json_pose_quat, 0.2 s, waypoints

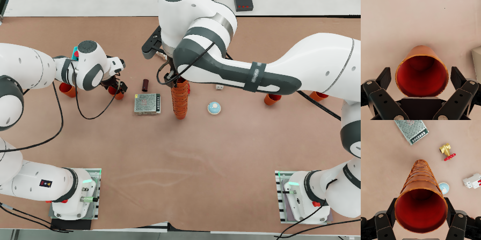R 351 45 386, 1 2 -100, 85 -52 0, 69. L 463 382 61, 0 0 -100, -29 -96 0, 88. Camera -39 29 1061, 32 2 -95, 1 -100 -1
{"right": {"position": [0.351, 0.045, 0.386], "rotation": [0.005, -0.872, -0.490, -0.008], "gripper": 0.069}, "left": {"position": [0.463, 0.382, 0.061], "rotation": [0.000, -0.989, 0.147, -0.001], "gripper": 0.088}}

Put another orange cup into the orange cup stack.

{"right": {"gripper": 0.035}, "left": {"rotation": [-0.001, -0.989, 0.146, 0.000], "gripper": 0.085}}
